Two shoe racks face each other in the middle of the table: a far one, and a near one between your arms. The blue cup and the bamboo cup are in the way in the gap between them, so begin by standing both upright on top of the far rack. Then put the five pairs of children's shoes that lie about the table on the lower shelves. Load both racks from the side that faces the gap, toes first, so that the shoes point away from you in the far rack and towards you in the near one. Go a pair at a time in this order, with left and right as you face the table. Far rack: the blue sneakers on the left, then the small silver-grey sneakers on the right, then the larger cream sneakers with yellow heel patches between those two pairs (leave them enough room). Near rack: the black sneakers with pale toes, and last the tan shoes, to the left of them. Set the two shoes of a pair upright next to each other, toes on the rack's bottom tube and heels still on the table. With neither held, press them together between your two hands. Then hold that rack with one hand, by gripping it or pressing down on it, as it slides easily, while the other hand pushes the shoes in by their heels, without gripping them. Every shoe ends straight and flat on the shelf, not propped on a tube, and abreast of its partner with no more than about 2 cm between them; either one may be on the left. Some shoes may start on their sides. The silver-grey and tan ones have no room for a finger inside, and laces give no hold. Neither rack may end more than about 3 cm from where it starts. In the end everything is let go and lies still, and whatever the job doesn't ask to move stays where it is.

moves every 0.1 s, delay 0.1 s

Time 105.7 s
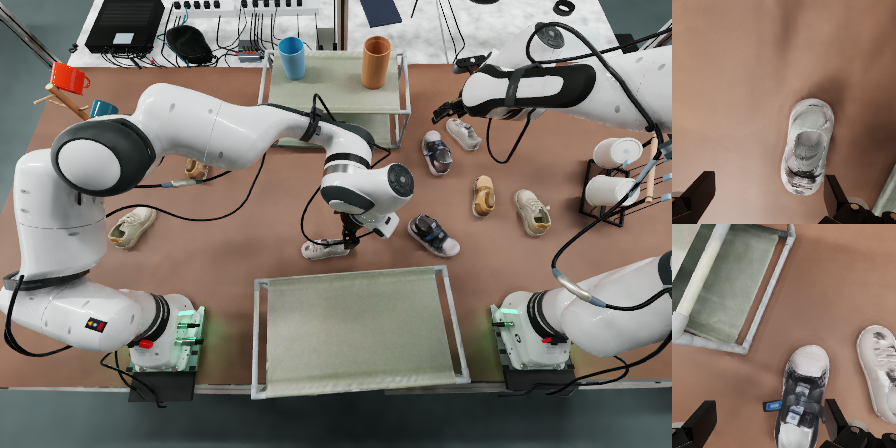C570 R583690409477595523592513537089e622569295 L498710324466594503513508401089e411601320

R581521514502493492500 L512509479493504504500
R574529518502493492500 L506505486497502503500
R568535522502494492500 L502502490499501503500
R552537524503495494500 L499499494
R538537525503496495500 L498498496
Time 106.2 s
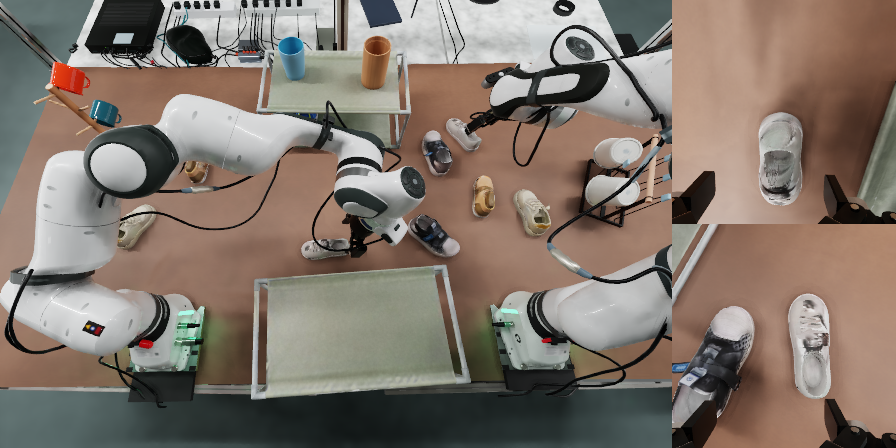C570 R615705410485597520588504547089e626572301 L503713319465593497508500400089e416608321

R522526525503498497500 L498498495
R510516525504499499500 L498499495
R502503524504500500500 L499499495
R500494523504500501500 L500500497
R501488521504501501500
